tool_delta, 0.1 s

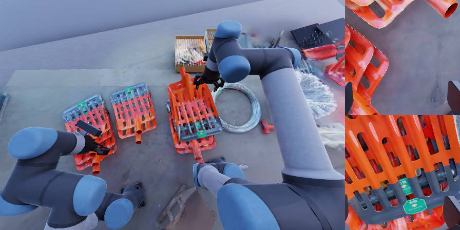R 182 547 319, 1 99 -16, 99 -4 -14, 85. L -347 571 27, -1 100 2, 89 2 -46, 85. Camera 897, 0 95 30, 100 0 0

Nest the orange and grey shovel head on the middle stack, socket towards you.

R609448519492483477500 L500500500
